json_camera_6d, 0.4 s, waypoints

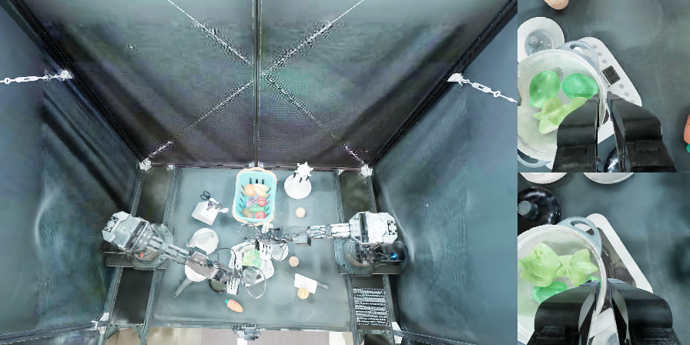R -18 318 1123, -52 41 75, 16 -81 56, 6. L -39 414 1073, 58 34 74, -14 94 -32, 7. Camera 1248, 1 -44 -90
{"right": {"position": [-0.018, 0.318, 1.123], "rotation": [-0.836, -0.411, -0.363, 0.159, -0.815, 0.558], "gripper": 0.006}, "left": {"position": [-0.039, 0.414, 1.073], "rotation": [0.803, -0.076, -0.591, -0.145, 0.937, -0.317], "gripper": 0.007}}

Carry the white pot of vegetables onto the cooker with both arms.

{"right": {"position": [-0.019, 0.323, 1.137], "rotation": [-0.837, -0.412, -0.360, 0.162, -0.815, 0.556], "gripper": 0.000}, "left": {"position": [-0.034, 0.418, 1.087], "rotation": [0.792, -0.071, -0.607, -0.149, 0.941, -0.305], "gripper": 0.000}}
